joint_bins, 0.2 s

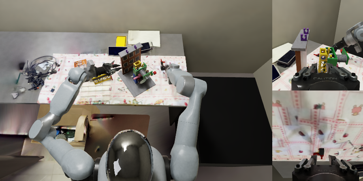R joints 46 77 -142 63 -15 -3 4, 772 -257 47, 70 10 -70, -6 100 7, 32. L joints 3 -42 20 -85 -55 31 37, 636 78 247, 45 -80 -41, -86 -51 5, 24. Camera -1 -19 1221, 43 -1 -90, -2 -100 0

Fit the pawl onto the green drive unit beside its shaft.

126 126 134 127 120 128 121 84 128 128 128 128 128 128 128 61
